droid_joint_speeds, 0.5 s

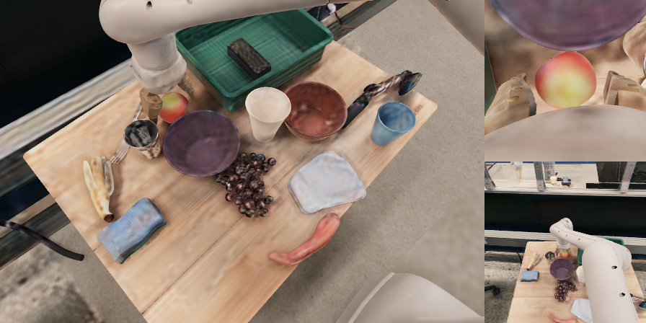R joints 7 66 41 46 -40 79 -131, 739 -34 41, 0 0 -100, 16 99 0, 87. Camera 336 192 616, 30 -35 -89, -76 -65 0

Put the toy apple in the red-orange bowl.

[0.00, 0.01, 0.00, 0.00, -0.01, -0.01, 0.00, 0.78]
